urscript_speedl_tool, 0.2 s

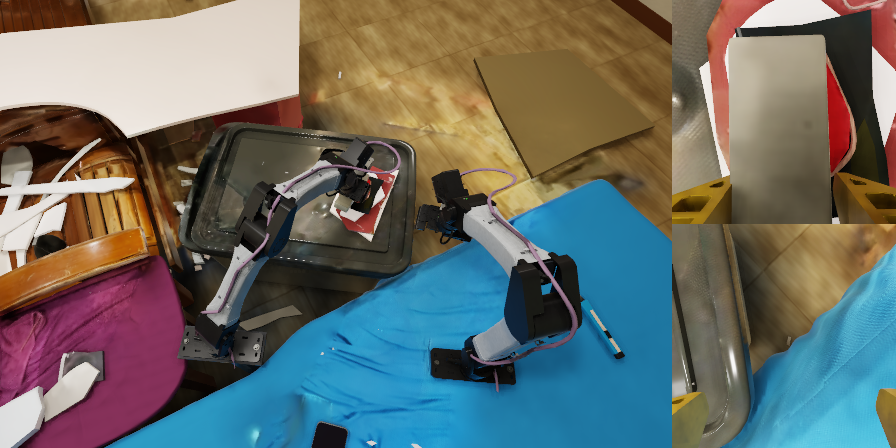R 291 891 457, 10 94 33, 96 -1 -27, 87. L 60 953 612, 20 91 35, 87 0 -49, 46. Camera 1029, 1 89 46, 100 -1 0

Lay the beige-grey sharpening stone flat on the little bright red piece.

speedl(in_tool([0.000, 0.000, 0.000, 0.00, 0.00, 0.00]), a=5) # right
rq_move(17) # right
speedl(in_tool([0.004, 0.062, 0.086, 0.09, -0.04, -0.12]), a=5) # left
rq_move(252) # left
